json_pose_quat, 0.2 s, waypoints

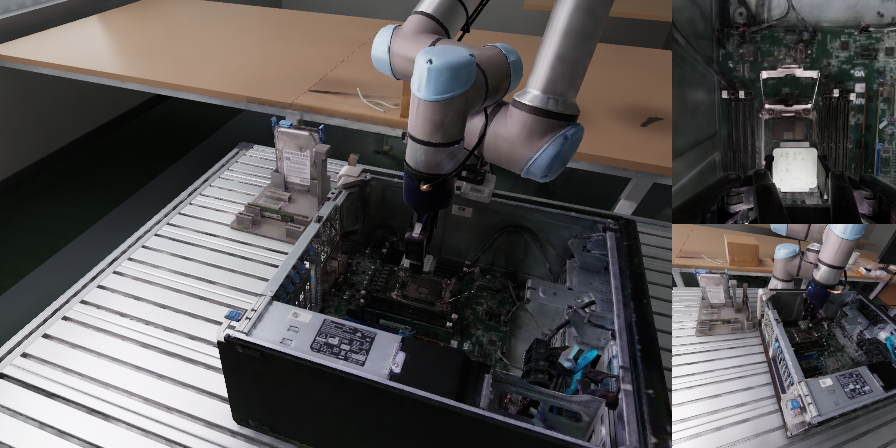R 339 -7 93, 0 1 -100, 100 0 0, 43. Camera 960 83 604, -76 -28 -59, -35 94 1
{"arm": {"position": [0.339, -0.007, 0.093], "rotation": [0.001, -0.707, -0.707, -0.003], "gripper": 0.043}}

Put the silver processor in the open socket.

{"arm": {"position": [0.333, 0.005, 0.072], "rotation": [0.001, -0.707, -0.707, -0.002], "gripper": 0.002}}
